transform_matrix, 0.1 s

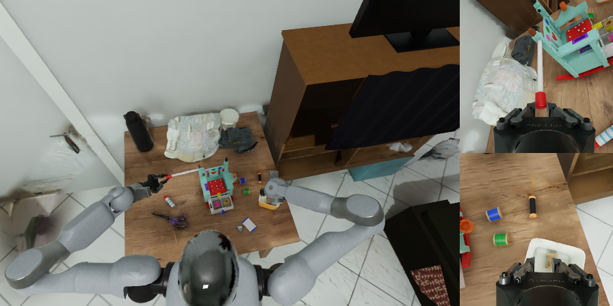R 455 -238 107, 31 -1 -95, -4 -100 0, 28. L 484 269 221, 66 -44 -61, -74 -23 -63, 20. Camera -81 -37 1403, 52 0 -86, 3 -100 2
right matrix: 0.952 -0.036 0.305 0.455 -0.034 -0.999 -0.012 -0.238 0.306 0.001 -0.952 0.107; gripper: 0.028
left matrix: -0.132 -0.741 0.658 0.484 -0.870 -0.231 -0.435 0.269 0.475 -0.630 -0.614 0.221; gripper: 0.020

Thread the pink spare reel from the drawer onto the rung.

right matrix: 0.944 0.016 0.329 0.444 0.012 -1.000 0.014 -0.203 0.329 -0.009 -0.944 0.106
left matrix: -0.132 -0.741 0.658 0.483 -0.870 -0.232 -0.435 0.269 0.475 -0.630 -0.614 0.221; gripper: 0.000
